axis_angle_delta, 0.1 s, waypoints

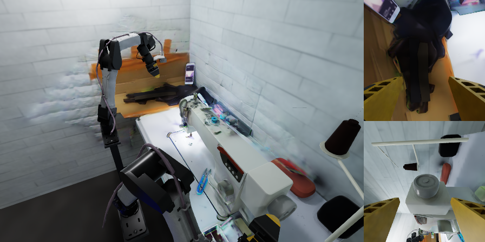R 312 -540 169, 98 21 4, 4 2 -100, 93. L 370 463 200, 41 -11 -91, -23 -97 2, 84. Camera 19 -639 680, 35 72 -60, 90 -43 0

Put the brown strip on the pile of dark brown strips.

done
